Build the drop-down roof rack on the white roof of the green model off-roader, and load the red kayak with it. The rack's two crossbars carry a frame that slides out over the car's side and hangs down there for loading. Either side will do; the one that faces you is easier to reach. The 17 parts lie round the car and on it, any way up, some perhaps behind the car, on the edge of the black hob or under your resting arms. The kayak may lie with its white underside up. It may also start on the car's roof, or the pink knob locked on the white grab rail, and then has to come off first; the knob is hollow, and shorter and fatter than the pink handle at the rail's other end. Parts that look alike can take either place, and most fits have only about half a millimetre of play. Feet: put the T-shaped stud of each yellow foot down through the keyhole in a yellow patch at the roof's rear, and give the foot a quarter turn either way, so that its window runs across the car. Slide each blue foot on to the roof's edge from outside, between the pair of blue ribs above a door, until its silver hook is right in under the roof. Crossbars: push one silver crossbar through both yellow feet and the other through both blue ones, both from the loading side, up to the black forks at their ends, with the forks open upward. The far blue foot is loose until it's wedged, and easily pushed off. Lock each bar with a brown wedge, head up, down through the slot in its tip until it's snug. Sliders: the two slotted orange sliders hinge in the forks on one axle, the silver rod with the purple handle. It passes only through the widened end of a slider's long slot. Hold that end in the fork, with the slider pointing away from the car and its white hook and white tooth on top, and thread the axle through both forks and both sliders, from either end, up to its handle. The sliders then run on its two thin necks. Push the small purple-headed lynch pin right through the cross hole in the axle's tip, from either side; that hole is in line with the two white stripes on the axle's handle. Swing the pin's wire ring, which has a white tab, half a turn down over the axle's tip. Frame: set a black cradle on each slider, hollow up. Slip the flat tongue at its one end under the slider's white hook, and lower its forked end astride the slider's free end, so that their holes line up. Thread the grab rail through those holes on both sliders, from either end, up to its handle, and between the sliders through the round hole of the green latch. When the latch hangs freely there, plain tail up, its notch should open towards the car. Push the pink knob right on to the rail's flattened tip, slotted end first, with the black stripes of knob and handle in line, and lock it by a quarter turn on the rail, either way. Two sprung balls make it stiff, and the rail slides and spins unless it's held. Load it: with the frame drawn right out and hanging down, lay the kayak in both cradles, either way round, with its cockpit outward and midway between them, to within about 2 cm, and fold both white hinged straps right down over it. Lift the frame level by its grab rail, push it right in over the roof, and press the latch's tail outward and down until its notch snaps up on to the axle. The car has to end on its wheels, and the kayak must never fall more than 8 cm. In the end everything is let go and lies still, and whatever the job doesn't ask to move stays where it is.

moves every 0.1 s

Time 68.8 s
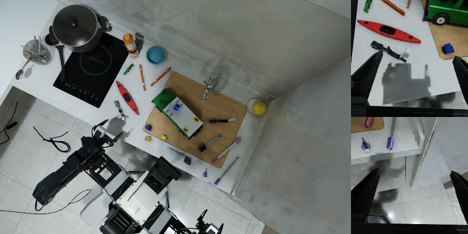C581 R550831178555553564578497437094 L424827290555543571580497440093

R504482505504500498500 L503482504503500497500
R508463511507501496500 L507463508505501493500
R511449515509501496500 L509449511505500492500
R512446515509501498500 L510446511502500492500
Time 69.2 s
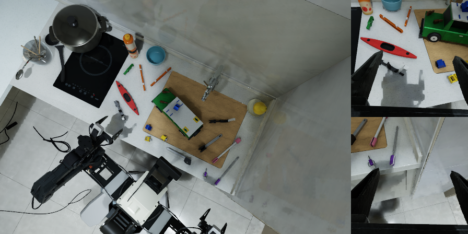C581 R553817182558545568577499436094 L426812293559534574579494439093

R512446517507501501500 L511447514497498495500
R513446518506500503500 L513449516493498496500
R517449522504500507500 L516458520488498500500
R518452526502500510500 L519467522483499504500
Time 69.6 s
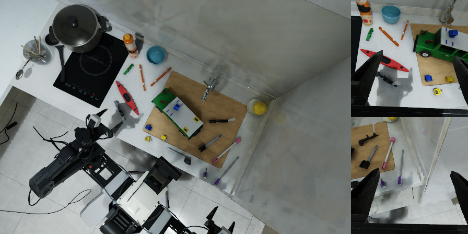C581 R558797189555542572576510436094 L431793299558539572581483444093

R519466529498499512500 L519484520483500506500
R519477530496499512500 L518495517485500507500
R516486529495498512500 L514503513486500507500
R515493532493498512500 L513505512486499507500
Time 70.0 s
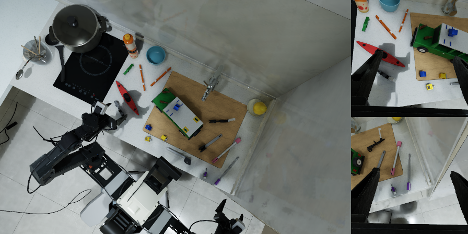C581 R565787199548553570574519435094 L436789305554556563583479448093

R512499537491496513500 L514508511485500508500
R510502531492497510500 L512508509489500508500
R506508531491497510500 L513510507489501508500
R501512535489495511500 L510513508487499510500
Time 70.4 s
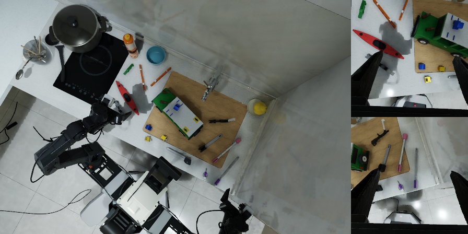C581 R568788208538564566573523436094 L440791308548568555585479452093

R502511531490496508500 L511511507489500508500
R497516531490496507500 L513513504489502508500
R494519531489496507500 L510515504489501509500
R491518532489493507500 L509514504490501509500
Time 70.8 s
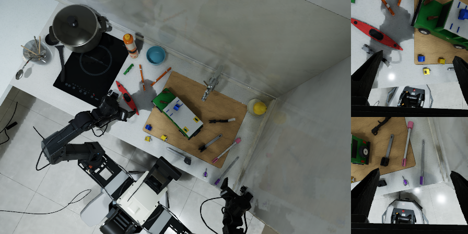C581 R567793221527577558574522437094 L444796309540581542587481454093

R489521530488494505500 L505515506491499510500
R485521530488494505500 L506516504490499511500
R483521529489493504500 L508516502490500510500
R481522527489493503500 L509517500490502510500
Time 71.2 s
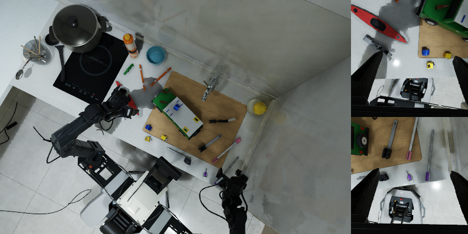C581 R562800231518586548577517439094 L446801311528590533590487457093

R478523526488493502500 L507517500491501511500
R476523525488492501500 L507517499491501511500
R473523523489491500500 L508517498491502511500
R472522520489491500500 L506516498491502511500
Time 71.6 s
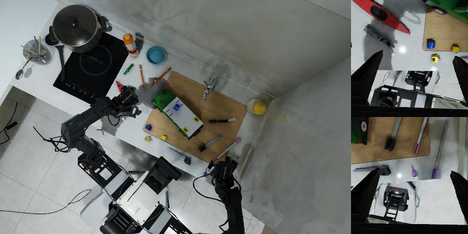C581 R554807239514592538582511444094 L448805310517596523591494458093

R474520517490492500500 L506515497492502510500
R481515513493495499500 L504512498494501507500
R484512509495496499500 L502507499497501504500
R485509507496495499500 L500502499
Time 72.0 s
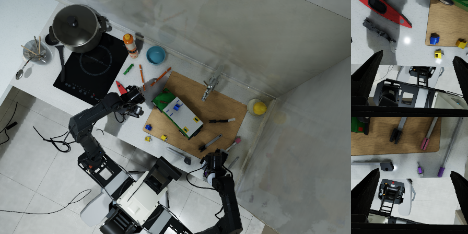C581 R546813244511595529587505451094 L450810310508598516590500457093

R487508506496496499500
R488507505497497499500
R490506504497497499500
R492505503498497499500
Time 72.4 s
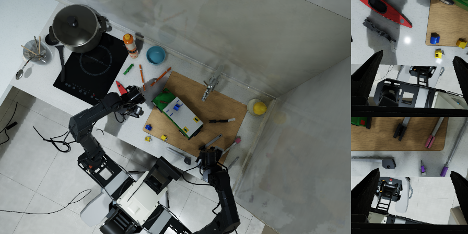C581 R542815245511596526589502454094 L450809310508598516590500457093

R493504504498498499500
R493504503
R493505503498498500500
R495504502
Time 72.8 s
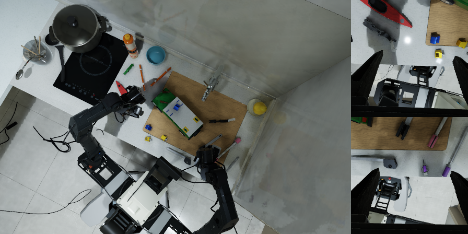C581 R540817246511596524590501456094 L449809310507598516590500457093

R497502502
hold
hold
hold
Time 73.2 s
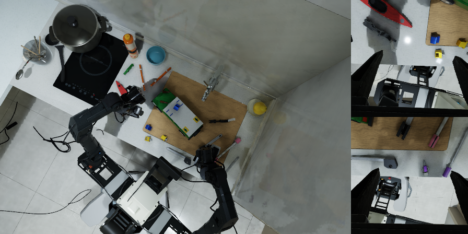C581 R539817246511596524590501456094 L449809310507598516590500457093

hold
hold
hold
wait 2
R504491510506500497500 L506493510507501496500
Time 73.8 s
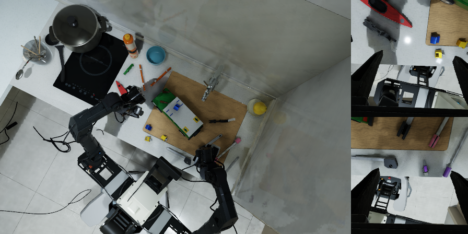C581 R539817247512596524590500457094 L450809310508598517590501457093

R508482521512500494500 L512485521515501492500
R509478527515500493500 L517480525518501490500
R509478526516500493500 L516480524518501490500
R509478526516501494500 L516481524518501490500
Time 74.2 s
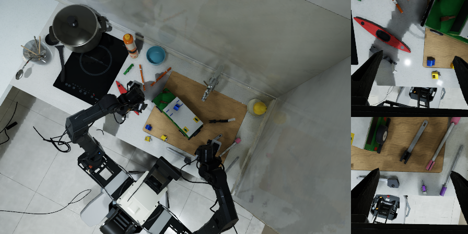C581 R542809258521588543591499457094 L456803320519590540590501456093

R509478524515501494500 L515481524517500490500
R509479524515501493500 L515480524517500490500
R509479524515501494500 L514480525518500491500
R508484517511501496500 L508488514511500495500
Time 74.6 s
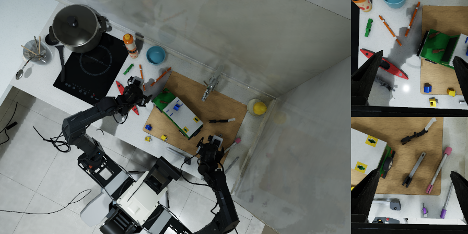C581 R545801268528576559590500457094 L462796330529576559590500456093

R507490510507501497500 L502496504503499498500
R505493506505501497500
R505494505504501498500
R505495504504501498500
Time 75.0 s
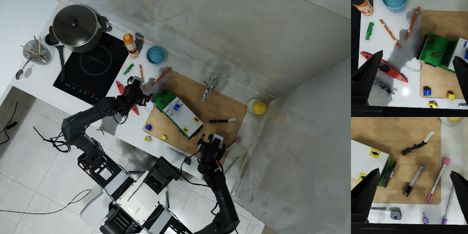C581 R546799271531570564590500457094 L462795330529574560590500456093

R505495504504501498500
R505495504503501498500
R505496503
R504497501
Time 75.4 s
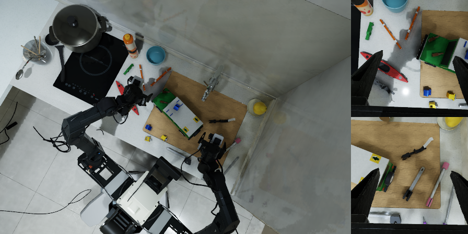C581 R547798273532568566590499457094 L462795330529574560590500456093

R503499500
R503499500
R503499499
R502499499
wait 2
R501500500501500500460 L500500500501500500460
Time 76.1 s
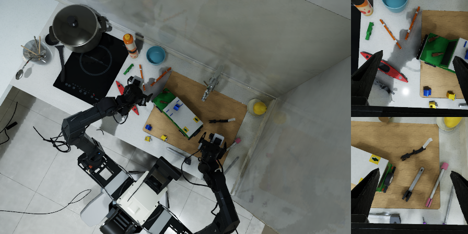C581 R548797273533567566590499457087 L462795330529574560590500457086

R501500500501500500460 L500500500501500500460
R500500499500500500460 L500500499500501500460
R500500500500500500460 L500499500500500500460
R499500500500500500460 L499499500500500500460
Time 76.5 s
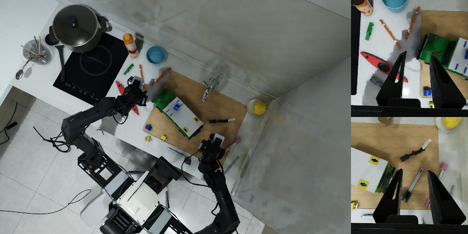C581 R548797273533567567590499456023 L462795330529574560590500456020

R499500500500500500469 L500499500500500500471
R500500500500500500486 L500499500500500500488
hold
hold
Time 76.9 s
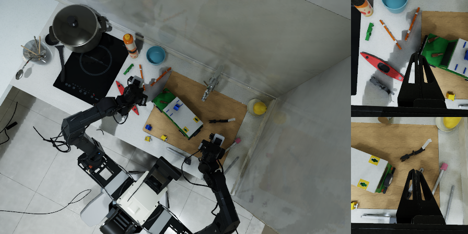C581 R548797273533567567590499456000 L462795330529574561590500457000

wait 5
R500506487500499501500 L510509493503501498540
R501512473 L520517487506502496540
R502509475499498501500 L518517485503503497529
R503508475 L518518485503503498509
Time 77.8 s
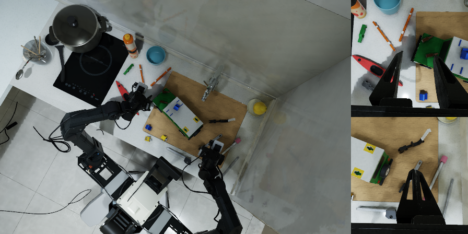C581 R548801265531568566591500458000 L467800326532569565589500455039

R503511471500498501500 L523519486505502496500
R502514466 L525525481505504497500
R504513465499499500500 L525526481506504498500
R503513464500498500500 L526526481506503498500
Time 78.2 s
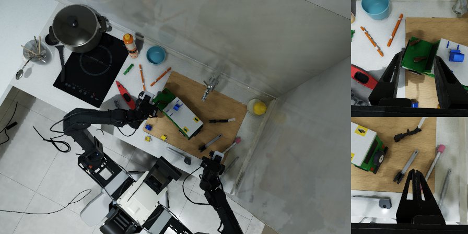C581 R548807253529569566592499460000 L476806321538561570588499453040

R503513466 L524525481505503498500
R503513466500498501500 L525526481506503498500
R503513465 L525526481507503498500
R504512466499499501500 L524527481506503498500
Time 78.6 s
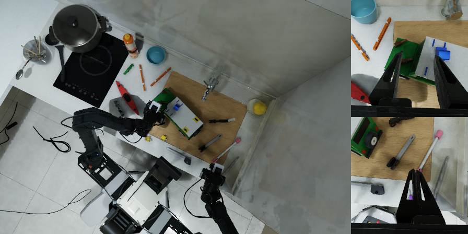C581 R549812242527569567593500462000 L485813315542553574587499451040

R503511469 L522526482505502499500
R502510474500499500500 L519523484504502499500
R501508478 L517520486503502500500
R501506483500499501500 L513517489503502500500
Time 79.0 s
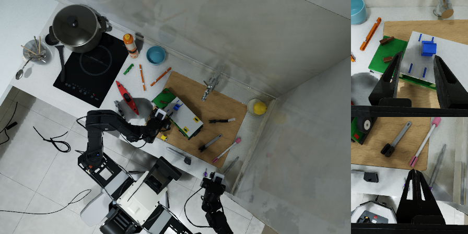C581 R550816232526570566593499464000 L492820310545546576586499449040

R501504488 L510513491
R502502493 L507512493502501500500
R501501498 L506509494
R500500500 L506509494
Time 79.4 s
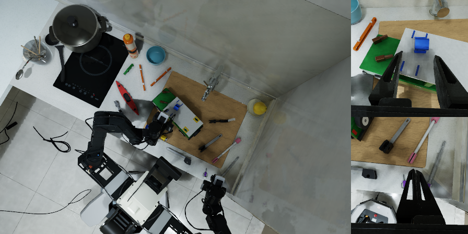C581 R550817229525570566593500464000 L495823308547543577586500448040

L506507495502501500500
L506506495
L505508495
L504507496501501501500
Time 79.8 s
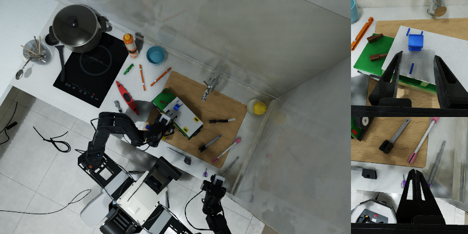C581 R550817229525570566593500464000 L497825306547542577585500448040

L502503498
L500502498
hold
hold
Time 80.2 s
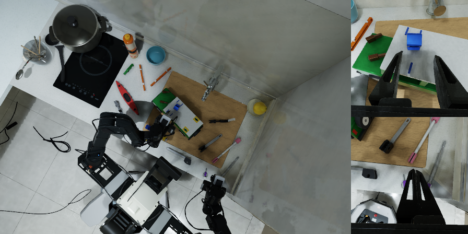C581 R550818229525571566593500464000 L498825306548541578585501447040

hold
hold
L504503508
L506506514499500499500
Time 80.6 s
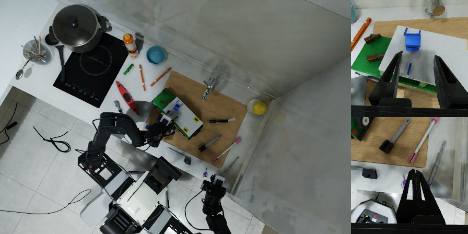C581 R550818229525570566593500464000 L499826307549541577585500447040

L506506517
L503504510
L503503508
L504504508
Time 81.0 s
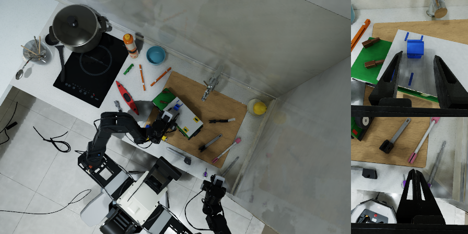C581 R550818229525570566593500464000 L500827311548541577585500447040

L504505509
L504505508
L503503506
L503503505
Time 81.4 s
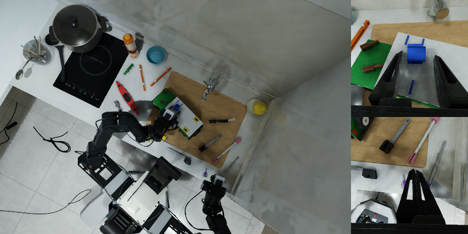C581 R550818229525570566593500464000 L502829313548541577585500447040

L503503506
L502504506
L501503504500499500460
L501501502500499500460
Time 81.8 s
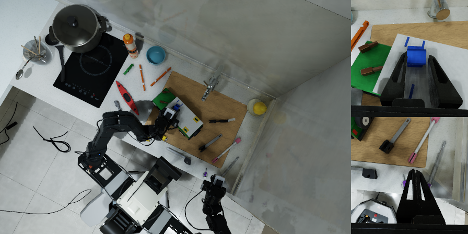C581 R550818229525570566593500464000 L502830315548541577585500447024

L501501501500500500475
L500500501499500500477
L500500501499500500477
L499501501500500500477
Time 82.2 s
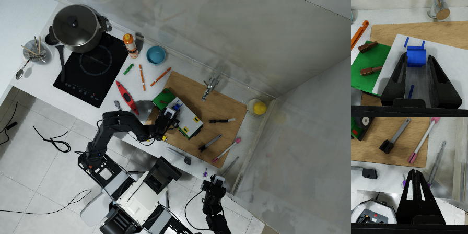C581 R550818229525570566593500464000 L503830315548542577585500447024

L499501501
hold
hold
hold
L499490499
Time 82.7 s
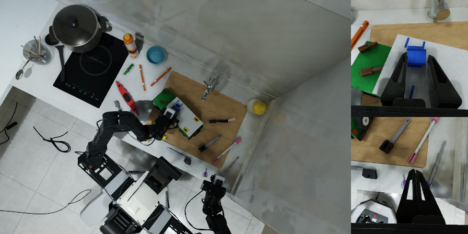C581 R550818229525570566593500464000 L503830315548542577585500447024

L498480497
L503479503495503503490
L509480511490505504490
L511484519489505506490
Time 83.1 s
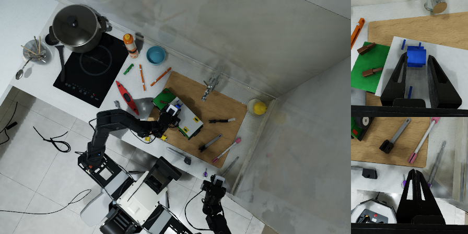C581 R550818229525570566593500464000 L505827316549553569581502442024

L512488520490506507490
L512493520489506508490
L512496518489506508490
L508496513494503504490
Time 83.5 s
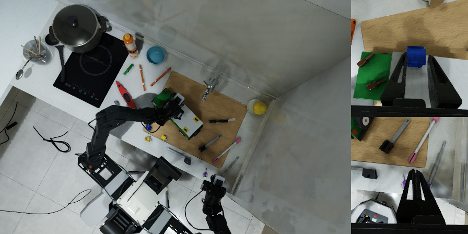C581 R550818229525570566593500464000 L509824322548568556576501434024

L507499510495503504490
L508502508493504505490
L508500511494503504490
L507499508496502503490
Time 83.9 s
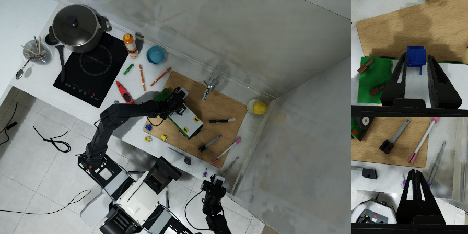C581 R550818229525570566593500464000 L511825325546575548572500431024

L504503504498502502490
L503506502498502501490
L501507501
L501507501499501502490
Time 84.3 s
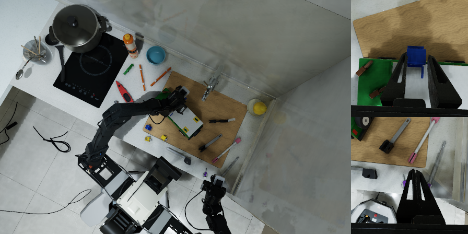C581 R550818229525570566593500464000 L512827326545577545571500429024

L502505501
L502502501
hold
L501498500
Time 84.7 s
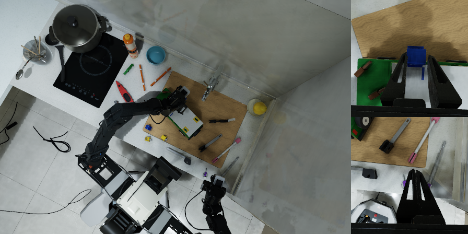C581 R550818229525570566593500464000 L512829326544578544571500429024

L501497500
L501498500
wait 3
L499501500
L499503500
L499506499
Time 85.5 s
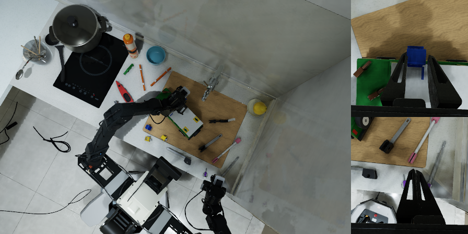C581 R550818229525570566593500464000 L512829326544578544570500429024

L499507500
L499507500500501500490
L499506500
L499506500
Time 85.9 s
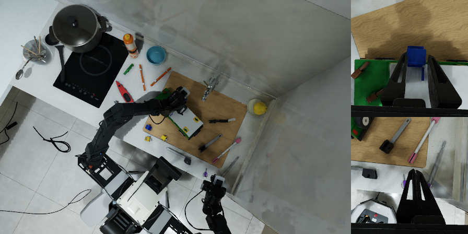C581 R550818229525570566593500464000 L512831326545578544570500428024

L499505500
L498505500
L498505500
L498505500
